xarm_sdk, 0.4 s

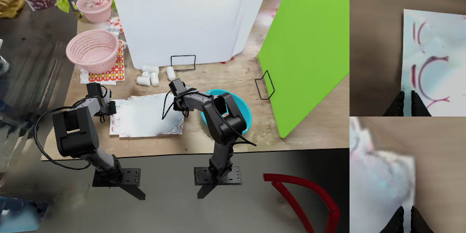R 357 -89 34, 44 -5 -90, -10 -100 1, 8. L 337 301 36, 44 3 -90, 11 -99 2, 8. Camera -184 -41 878, 49 0 -87, -1 -100 -1
right.set_servo_cartesian([357.4, -89.0, 33.8, 179.4, -26.3, -5.2])
right.set_gripper_position(76)
left.set_servo_cartesian([337.1, 301.3, 35.6, 178.5, -25.9, 7.2])
left.set_gripper_position(75)

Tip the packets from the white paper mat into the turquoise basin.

right.set_servo_cartesian([351.6, -88.4, 31.3, 179.2, -24.4, -5.2])
right.set_gripper_position(366)
left.set_servo_cartesian([328.0, 307.5, 32.8, 180.0, -23.8, 7.3])
left.set_gripper_position(362)
